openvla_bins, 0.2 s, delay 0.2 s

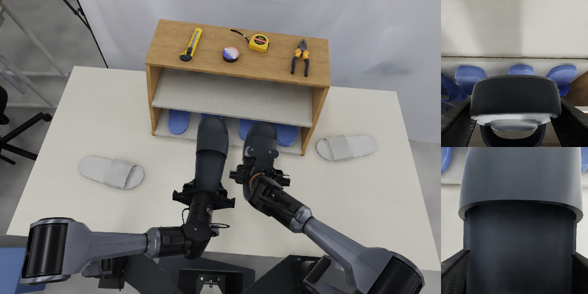R 110 75 774, 6 -12 99, 99 14 -5, 76. L -39 112 746, 7 -39 92, -99 -12 3, 65. Camera 893, 3 -42 -91

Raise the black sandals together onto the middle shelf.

128 128 128 128 128 128 92 128 128 128 128 128 128 63
